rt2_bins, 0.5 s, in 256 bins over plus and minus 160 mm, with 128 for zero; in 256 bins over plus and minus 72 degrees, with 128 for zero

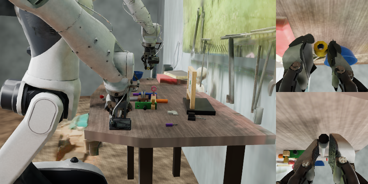R 231 -262 35, 3 49 -87, -100 9 2, 14. L 440 419 124, 1 26 -97, -100 3 0, 18. Camera 214 -1083 336, 10 97 -24, 99 -11 0

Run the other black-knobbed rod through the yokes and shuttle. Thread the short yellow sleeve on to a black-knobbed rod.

0 151 115 127 128 127 125 255 116 80 127 128 128 126 255
